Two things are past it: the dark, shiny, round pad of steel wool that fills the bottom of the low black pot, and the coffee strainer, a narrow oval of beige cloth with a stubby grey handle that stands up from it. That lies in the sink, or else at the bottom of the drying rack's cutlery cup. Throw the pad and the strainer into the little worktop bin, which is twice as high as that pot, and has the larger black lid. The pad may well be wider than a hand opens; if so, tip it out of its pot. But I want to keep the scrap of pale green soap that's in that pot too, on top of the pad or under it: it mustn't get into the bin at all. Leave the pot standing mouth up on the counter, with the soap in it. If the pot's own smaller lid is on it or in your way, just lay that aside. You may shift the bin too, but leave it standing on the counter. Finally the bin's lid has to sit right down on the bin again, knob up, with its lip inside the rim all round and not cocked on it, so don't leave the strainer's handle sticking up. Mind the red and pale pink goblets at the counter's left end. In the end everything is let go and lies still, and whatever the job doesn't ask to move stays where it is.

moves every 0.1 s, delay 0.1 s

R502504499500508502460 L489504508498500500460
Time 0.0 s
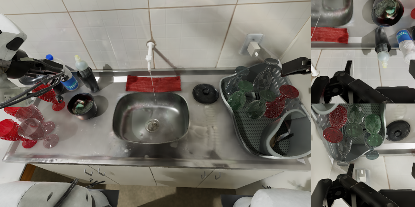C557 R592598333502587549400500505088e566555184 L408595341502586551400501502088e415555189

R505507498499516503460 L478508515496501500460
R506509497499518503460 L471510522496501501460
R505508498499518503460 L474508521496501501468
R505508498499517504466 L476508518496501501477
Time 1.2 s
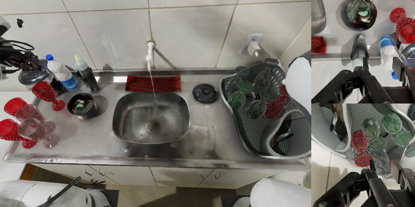C557 R599608329520592535432487572031e547552193 L377606360501594535400499505043e409534222

R505507498499518504500 L476508519495501500500
R505508498499518504500 L475508518495501500500
R504508497499518503500 L475508519496501500500
R504508498498518504500 L475509519496501500500
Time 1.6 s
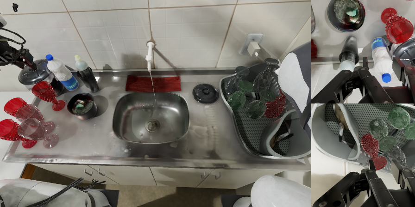C557 R601612328523593527455485588031e542549198 L366610368501596529400499506043e407530237

R505507498498517504500 L475509519496501500500
R505507499498517504500 L476508520495501500500
R505508498499518503500 L476508520495501500500
R503508498499518503500 L476509520496501500500
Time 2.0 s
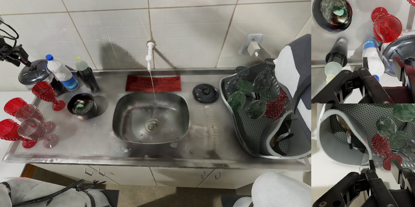C557 R603615327524595519481486597031e538547205 L355614375501597523400499508043e408529254

R504508498499517504500 L476510520496502500500
R504507498498517505500 L477511520496502500500
R505508499498518504500 L478511522495501500500
R508514498498517503500 L480513522495501500500
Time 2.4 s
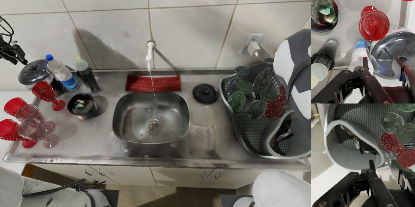C557 R605619326522597511508487599031e536544212 L345618383500599517400499510043e410532273

R511521496499516503500 L480514522496501500500
R515527495499515504500 L482514523496501499500
R516528496500515503500 L483514522496501499500
R516528497499515503500 L484515524496501500500
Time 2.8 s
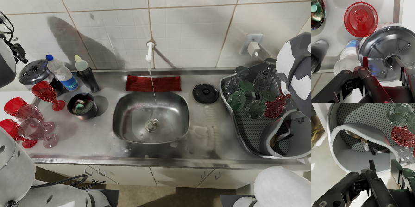C557 R610628323518598504533490594031e536540221 L336625392501599510401500511043e410539292

R516528497499515503500 L486517524496501500500
R515526498499514503500 L488516522496501500500
R513522498500511502500 L489513519497500500500
R509518498500509502500 L492509515497500500500
